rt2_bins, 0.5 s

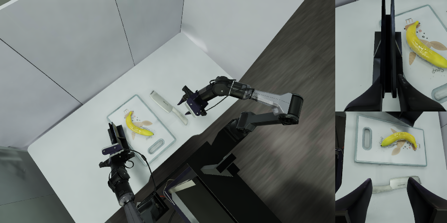R 236 -101 253, 27 55 -79, 94 1 33, 49. L 289 251 156, 59 -15 -79, -34 -94 -7, 19. Camera 75 134 1095, 22 -19 -96, -64 -77 0

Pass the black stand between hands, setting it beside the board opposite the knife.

0 128 128 128 128 128 128 126 133 154 111 119 139 173 244
